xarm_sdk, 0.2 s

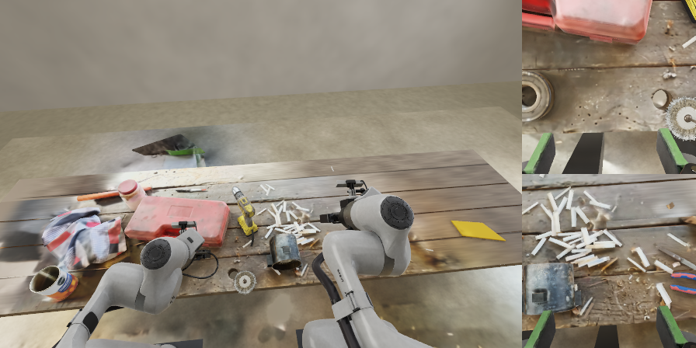R 345 -364 389, 48 0 -88, -2 -100 -1, 85. L 309 173 251, 35 2 -94, 2 -100 -2, 86. Camera -40 -69 1083, 67 -5 -74, -8 -100 -1
right.set_servo_cartesian([345.0, -364.4, 389.4, -179.4, -28.8, -1.6])
right.set_gripper_position(845)
left.set_servo_cartesian([309.1, 173.1, 251.2, -179.0, -20.7, 0.8])
left.set_gripper_position(850)

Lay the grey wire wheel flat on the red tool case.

left.set_servo_cartesian([302.3, 136.9, 225.7, -180.0, -18.8, 1.1])
